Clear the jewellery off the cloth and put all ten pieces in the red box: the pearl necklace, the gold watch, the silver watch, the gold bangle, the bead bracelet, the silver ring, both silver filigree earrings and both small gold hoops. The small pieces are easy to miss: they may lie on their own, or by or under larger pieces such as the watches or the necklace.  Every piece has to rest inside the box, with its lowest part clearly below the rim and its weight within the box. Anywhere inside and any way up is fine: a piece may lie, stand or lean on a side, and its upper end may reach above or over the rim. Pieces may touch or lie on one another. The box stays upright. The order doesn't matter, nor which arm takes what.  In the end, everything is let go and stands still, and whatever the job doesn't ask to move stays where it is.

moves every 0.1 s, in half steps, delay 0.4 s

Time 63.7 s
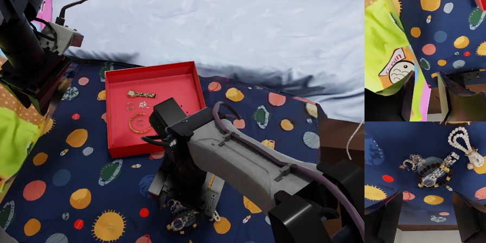C556 R499666304496600502592505461074 L430631344500600508588504453035

R510506490496502493500 L493480497510494498500
R506502490 L493478497510494498500
R507500492 L493480497510494498500
R506500490 L493480497510494498500
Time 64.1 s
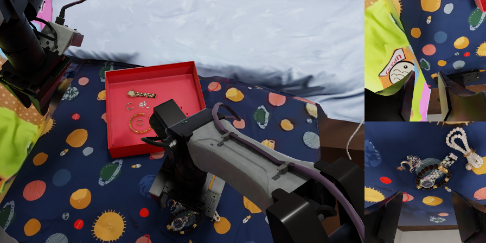C556 R500667304498600501592502461074 L430631344500600508588504453035

R505500493 L493478497510494498500
R506500490 L493478497510494498500
R504500491 L493480497510496498500
R505500493 L493480497510496498500
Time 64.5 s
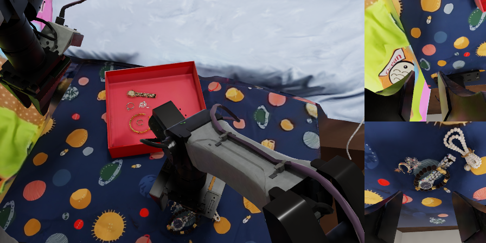C556 R500668303499600501592501460074 L430631344500600508588504453035

R505500493 L493478497510496498500
R505498493 L493478497510496498500
R505500493 L493480497510496498500
R505500493 L493480497510494498500
R505498493 L493478497510494498500
R505500493 L493480497510496498500
R505500493 L493480497510496498500
R507508494 L493480497510496498500
R509518496 L493478497510496498500
R512528497 L493478497510496498500
R511532502 L495480497510496498500
R505530505 L498482498508496498500
R504526507 L498484498508496498500
R500520508 L496484499508496498500
R499514504 L498484498508496498500
R499512504 L498484498508496498500
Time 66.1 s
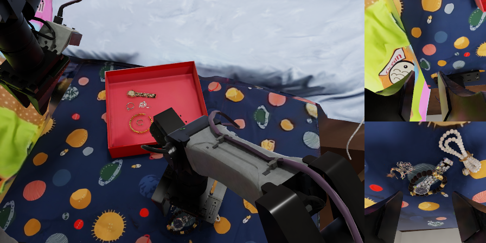C556 R501672302501600499592499460074 L430630344500600509588504454035

R500512502 L498484498508496498500
R503512503 L498484498508496498500
R504512501 L496484499508496498500
R504510501 L496486499508498498500
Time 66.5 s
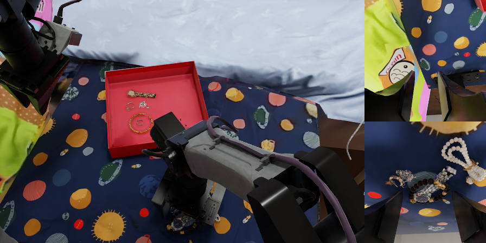C556 R500675302500600500592500460074 L430630344500600509589504454035

R504508501 L498490498
R504508501 L500494500
R504508501
R502508502
